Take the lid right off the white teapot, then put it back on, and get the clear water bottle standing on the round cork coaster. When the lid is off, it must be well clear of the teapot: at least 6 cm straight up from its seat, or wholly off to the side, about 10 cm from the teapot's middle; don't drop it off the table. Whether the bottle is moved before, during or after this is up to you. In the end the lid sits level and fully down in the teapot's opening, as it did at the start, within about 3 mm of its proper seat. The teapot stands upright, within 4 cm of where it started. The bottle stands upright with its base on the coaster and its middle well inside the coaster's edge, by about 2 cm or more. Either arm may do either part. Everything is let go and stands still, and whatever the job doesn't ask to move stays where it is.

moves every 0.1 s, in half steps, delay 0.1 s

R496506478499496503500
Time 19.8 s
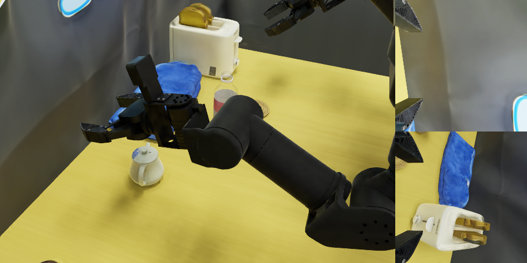C539 R546627529420559510512499599108e659612477 L444625422418528550552501585108e572620355

R490510458500494504500
R490518438498490505500 Le488494472
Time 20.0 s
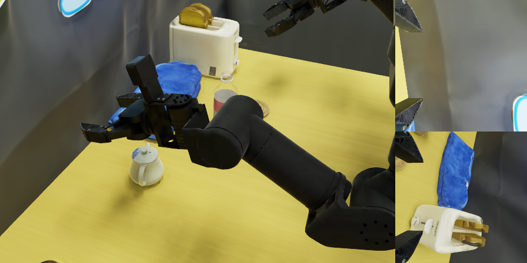C539 R545627525419557508510499600108e661611475 L444625422418528550552501585108e571620354

R487520428499488507500 Le484492463
R489522428499490507500e550470480
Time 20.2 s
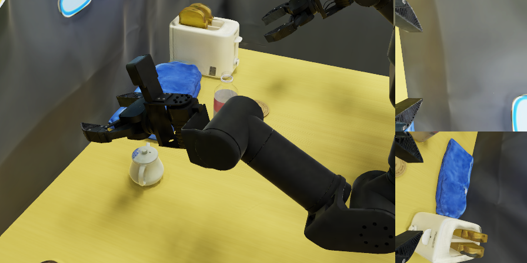C539 R544628521417555506506499600108e663610472 L444625422418528550552501585108e571620353

R489524428496490506500e553464494 L512506501500502500495
R493528428498488505500 L521514498499502498495
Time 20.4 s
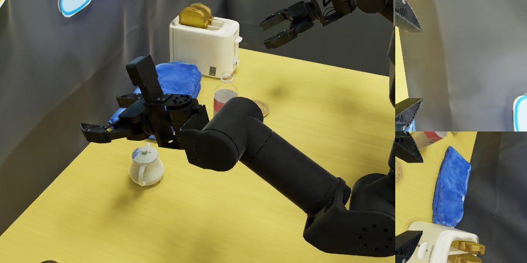C539 R542629514415552503503500600108e667607470 L444625422418528550553501585108e570620351

R490526425498488505500 L528522497498504496500e506490453
R496520451496492502500e529476513 L519514497e496488451
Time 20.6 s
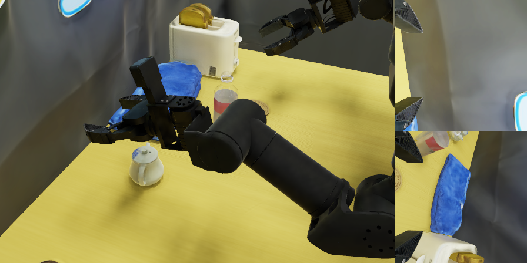C539 R541631507413550499499500600108e671605469 L446626422419528551553501585105e571619350

R492516453497492504500e529474526 L528522493499504498492
R490520440501490506500 L545532496498506496493
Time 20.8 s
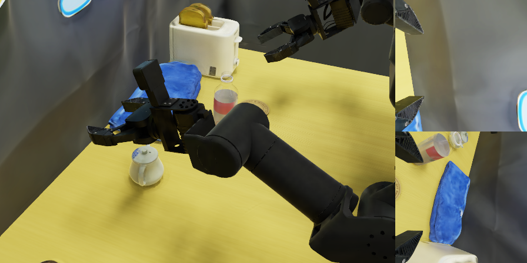C539 R540633502413549497497501600108e674602470 L448627422419529552554501584103e572619346

R488526421498488505500 L557546494496506493494
R495518449497492504500e516482523 L538528495
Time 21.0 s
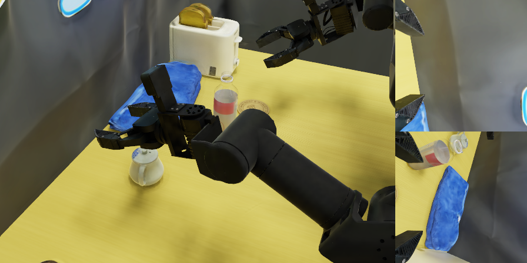C539 R538634496412546494493500600108e676600471 L452631421421530553556501583098e575618344

R494514452498492505500e514484533 L540530496500504496491e516486456
R490520440500490504500 L548534494498506496491e522482449
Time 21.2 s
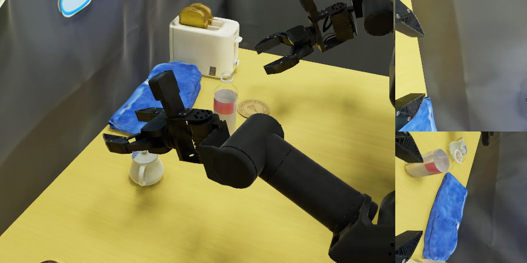C539 R537635491411544492491501600108e677599473 L456633421422531554557501582096e578618341

R487524424498488505500 L561548492497508495493
R491514451498492505500 L540532496498506496500
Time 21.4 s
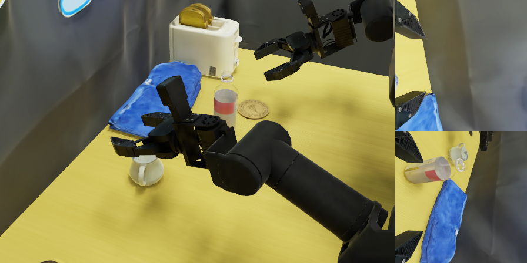C539 R536637485410543488487500599108e678598474 L461636421424532556559501580090e580617338

R493512459499492503500e499498521 L535528494497504495492
R491510460500492504500e498498523 L533524495498504496493
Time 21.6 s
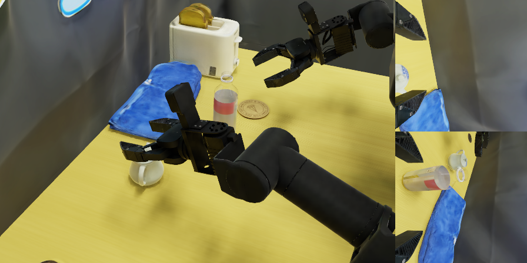C539 R535639479410541486484500599108e678598475 L465639420425533558561501579087e584616335

R491510455498492505500 L536526496500504496494
R493510463500494504500 L530524497
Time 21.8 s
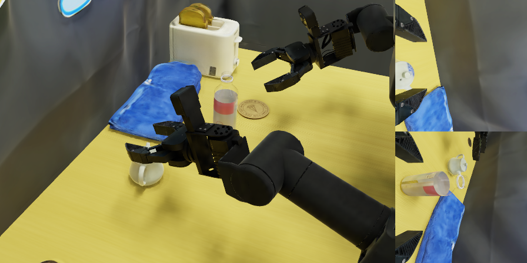C539 R535640476410540483482500598108e677598477 L468641420426534559562501578082e585615334

R492506470 L524520495498502496500
R495504480 L518516496
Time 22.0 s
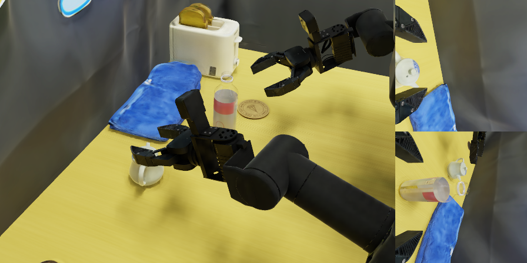C539 R534641472410538482480500598108e677599477 L470643420427534559563501577081e587615333

R495502485499498503500 L514512497
R496502487e496500515 L514510497
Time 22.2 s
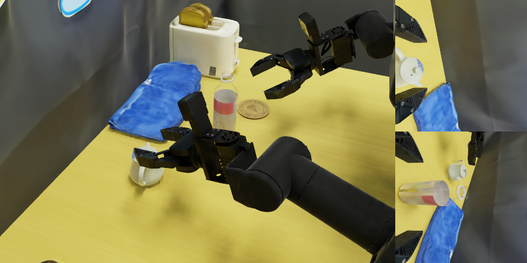C539 R534641471409538481480500598108e677599477 L471644420428535559564501577081e588614333

R496504487499498503500e496500515 L514510497
R497502486 L512510496501500497500
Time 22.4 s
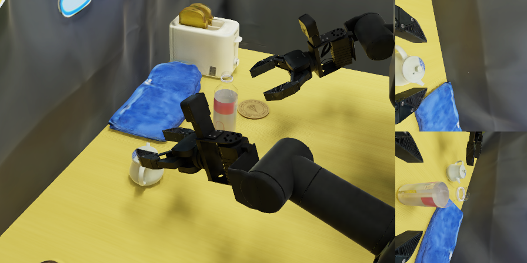C539 R533641470409537481479500598108e677599478 L473645420428535560564501577081e588614332

R497504486500496500500 L512510496
R496502487 L512510496500502496500
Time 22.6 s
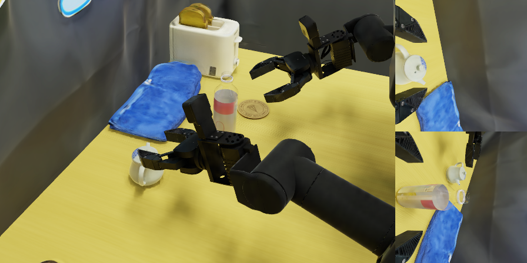C539 R533642468409537480478500598108e676599478 L473645420428535560564501577081e589614332

R496502491 L509510496
R498500496 L504506496
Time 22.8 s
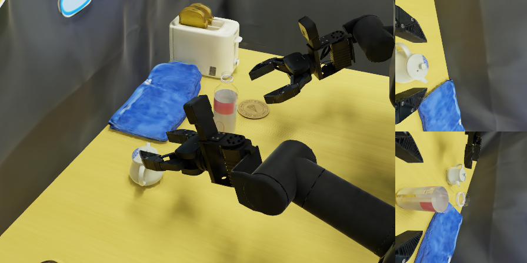C539 R533642467409537479477500597108e676599479 L474646420429536561565500576081e589614332

L503504496
L503502496
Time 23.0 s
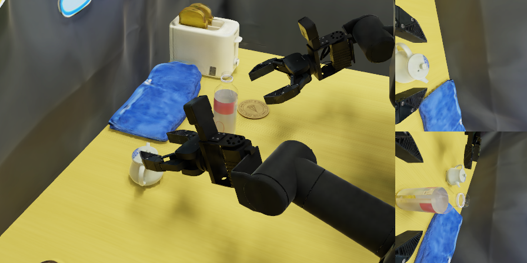C539 R533642467410537479477500597108e676599479 L475646419429536561565500576081e589613331

L503502496
L502502499
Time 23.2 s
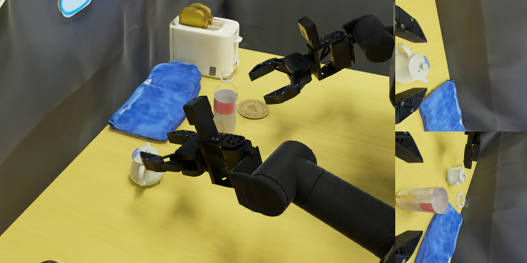C539 R533642467410537479477500597108e676599479 L475646419429536560565500576081e589613331

hold
hold
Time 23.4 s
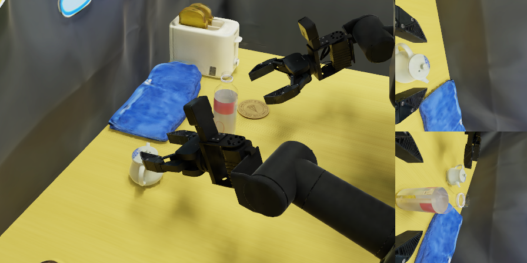C539 R533642467410537479477500597108e676599479 L475646419429536560565500576081e589613330

hold
hold
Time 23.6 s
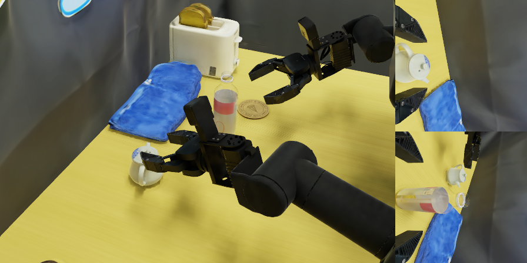C539 R533642467410537479477500597108e676599479 L475646419429536560565500576081e589613330

hold
R480508496501500502496 L490512512500500500482
R462516490 L479524521500500500482
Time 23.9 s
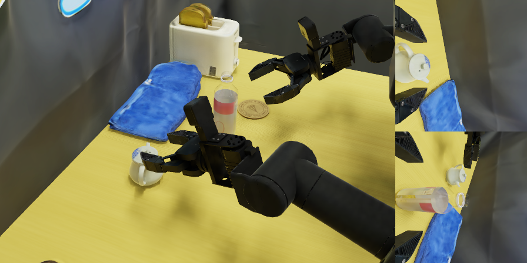C539 R532642467409537479477500597108e675600479 L475647419429536560565500576080e588613331

R442520486498500501484 L475524526500500500472
R432516485498500501485 L476518523501500502481
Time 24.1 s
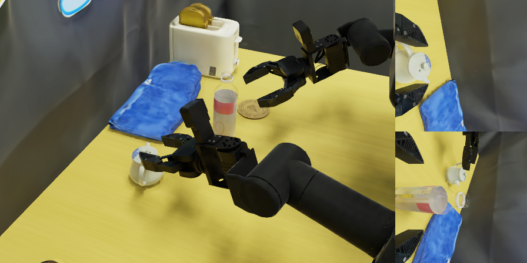C539 R528644466409537479477500597105e671603478 L473650421429537560565500576065e586614332

R443510488501500502489 L482512518501500502488
R456504488501500502487e458524514 L484510517500500500486
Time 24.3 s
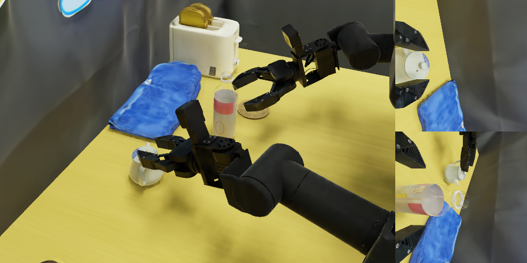C539 R522646465409537479477500597094e666608478 L471652423429536560565500576052e584615335

R461506488500500500491e461520517 L482506518500500500489
R475502490500498500460 L487502511500500500460
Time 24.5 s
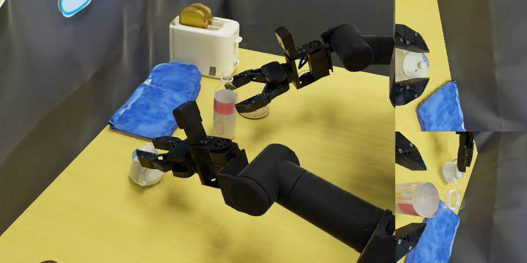C539 R517646464409536480478499598088e662610479 L469653425429536560565500576045e583616336

R491498495498498501460 L496500504500500500460
R501502497498500501460 L498498501500500500467
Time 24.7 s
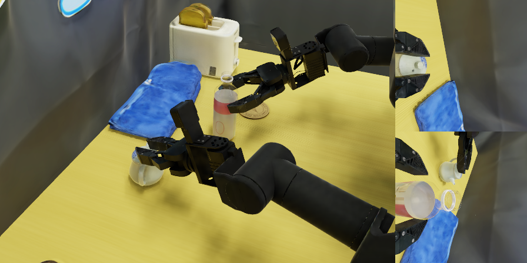C539 R515646463409536479477499597069e659611480 L468653426429536560565500576023e582616337

R502502499500500500460 L498498501500500500486
R502502499499500498460 L499498503500500500488
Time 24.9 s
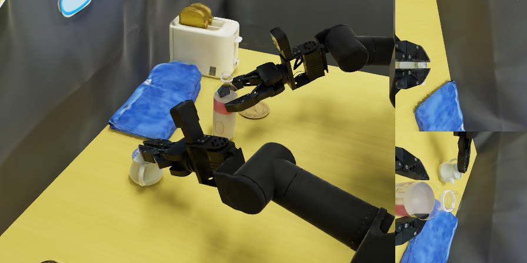C539 R515646463409536479477499597062e659611480 L468653426429536560565500576013e582616337

R502502499499500498460 L499498503500500500488
L498498501501500502488
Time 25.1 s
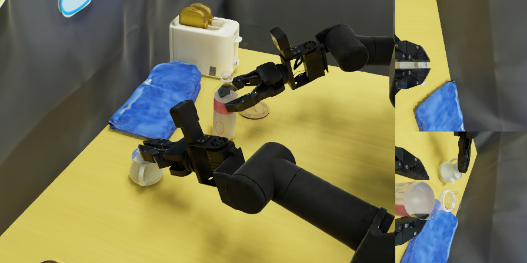C539 R515646463409536479477500597062e659611480 L468653426429537560565500576013e582616337

R500480500 L498492501
R500456500 L500486500
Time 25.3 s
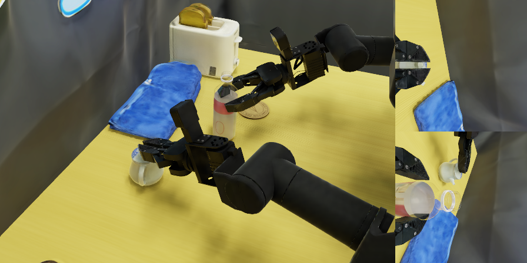C539 R515646463409537479477500597062e659611480 L468653426429536560565500576013e582616337

R497444499 L500480500
R498448501 L499480498
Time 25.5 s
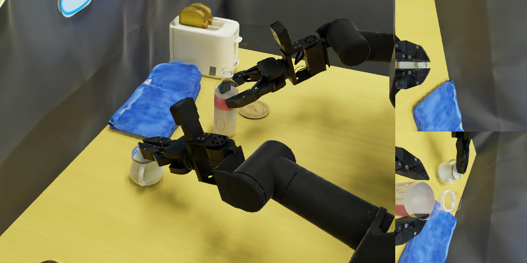C539 R515642463410537479477500597062e659611480 L468651426429536561565500576013e582616337

R498470501 L501470497
R498484501e497498517 L501460497e490494485
